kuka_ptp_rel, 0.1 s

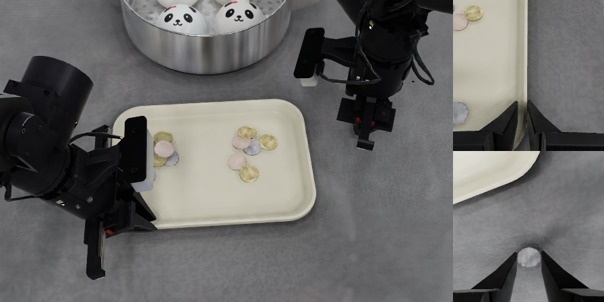R joints 20 121 90 -56 2 -50, 384 -172 22, 3 -2 -100, 93 -36 4, 23. L joints -23 99 52 -29 28 64, 268 97 22, -1 -53 -85, -100 1 1, 9. Camera -33 31 620, 54 -4 -84, -8 -100 0

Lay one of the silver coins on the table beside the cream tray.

R: PTP_REL {A1 -0.07, A2 0.06, A3 -0.12, A4 0.10, A5 -0.22, A6 -0.18}
R: GRIP(35.7)
L: GRIP(1.8)
